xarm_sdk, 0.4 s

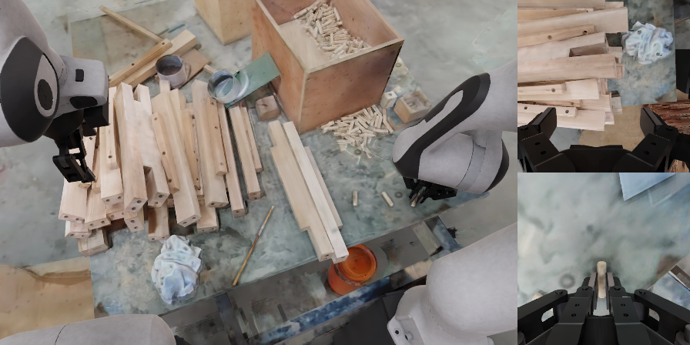R 273 -375 24, -7 6 -100, -63 -78 -1, 8. L 337 299 315, 2 1 -100, -100 1 -2, 85. Camera -67 72 882, 48 -8 -87, -18 -98 -1
right.set_servo_cartesian([273.1, -375.4, 23.6, -179.6, 5.2, -39.1])
right.set_gripper_position(83)
left.set_servo_cartesian([336.9, 299.3, 314.9, -178.6, 0.3, -90.3])
left.set_gripper_position(849)

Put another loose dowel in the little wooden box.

right.set_servo_cartesian([274.8, -375.6, 35.8, -179.6, 5.2, -39.1])
right.set_gripper_position(3)
